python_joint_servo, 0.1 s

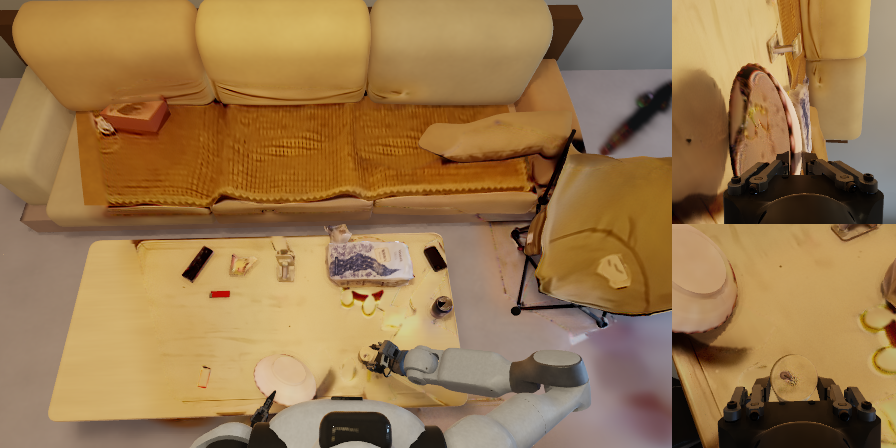R joints -10 35 -82 109 54 -21 9, 283 -90 150, 24 44 -86, 89 -46 1, 50. L joints 96 -40 23 -81 -128 -19 59, 154 214 166, 87 -42 -25, 22 -11 97, 14. Camera 66 31 1598, 44 -1 -90, 1 -100 1
right.servo_j([-0.176, 0.619, -1.439, 1.903, 0.949, -0.369, 0.161])
right.gripper.move(0.050)
left.servo_j([1.674, -0.699, 0.400, -1.419, -2.231, -0.335, 1.037])
left.gripper.move(0.014)

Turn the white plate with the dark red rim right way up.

right.gripper.move(0.040)
left.servo_j([1.690, -0.677, 0.351, -1.516, -2.213, -0.349, 0.969])
left.gripper.move(0.000)
